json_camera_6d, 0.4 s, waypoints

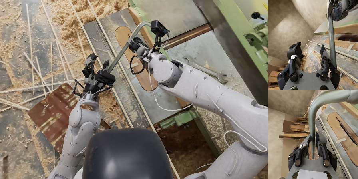R -12 -199 861, -54 -61 58, 60 20 77, 17. L -138 -121 849, 19 -96 21, 73 29 62, 59. Camera 1002, 6 -27 -96
{"right": {"position": [-0.012, -0.199, 0.861], "rotation": [0.592, -0.763, -0.261, 0.602, 0.203, 0.772], "gripper": 0.017}, "left": {"position": [-0.138, -0.121, 0.849], "rotation": [0.657, -0.035, -0.753, 0.728, 0.287, 0.622], "gripper": 0.059}}

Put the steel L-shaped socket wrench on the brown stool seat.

{"right": {"position": [-0.052, -0.219, 0.866], "rotation": [0.612, -0.736, -0.290, 0.609, 0.205, 0.766], "gripper": 0.000}, "left": {"position": [-0.112, -0.128, 0.862], "rotation": [0.697, 0.016, -0.716, 0.685, 0.280, 0.673], "gripper": 0.058}}
